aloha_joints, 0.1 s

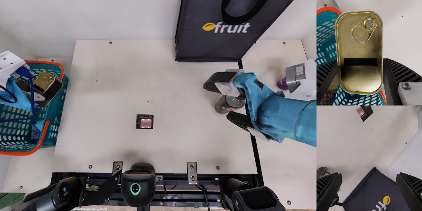R joints 8 60 -66 18 69 47, 241 -170 414, 45 37 -81, 49 66 57, 96. L joints 21 81 -64 -11 61 59, 306 367 299, 32 -5 -95, -53 -84 -14, 55. Camera 141 -25 731, 28 1 -96, 1 -100 -1
[0.358, 1.419, -1.120, -0.187, 1.064, 1.027, 0.57, 0.147, 1.040, -1.143, 0.322, 1.210, 0.818, 1.00]

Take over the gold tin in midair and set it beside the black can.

[0.222, 1.398, -1.148, -0.176, 1.082, 1.024, 0.15, 0.176, 1.093, -1.141, 0.370, 1.192, 0.942, 1.00]
